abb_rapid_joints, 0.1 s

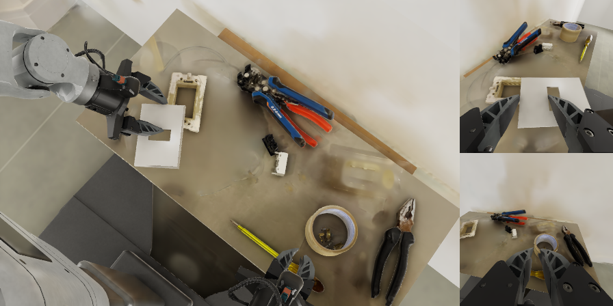R joints -140 -70 87 -111 14 4 -3, 257 -220 160, 80 13 -58, 16 -99 1, 15. L joints 72 -39 -18 -77 -34 -3 -15, 319 144 70, 35 -60 -71, -85 -53 3, 50. Camera 133 -180 1105, 20 16 -97, 63 -78 0
T_ROB_R: MoveAbsJ [-139.7,-69.7,87.2,-111.0,13.6,3.5,-3.4], vmax, fine, tool0;
T_ROB_R: g_MoveTo 14.9;
T_ROB_L: MoveAbsJ [72.4,-39.0,-18.2,-77.2,-34.0,-3.2,-14.7], vmax, fine, tool0;
T_ROB_L: g_MoveTo 49.7;

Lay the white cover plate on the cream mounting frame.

T_ROB_R: g_MoveTo 14.2;
T_ROB_L: MoveAbsJ [72.6,-38.6,-18.2,-76.0,-33.4,-5.2,-15.3], vmax, fine, tool0;
T_ROB_L: g_MoveTo 7.2;
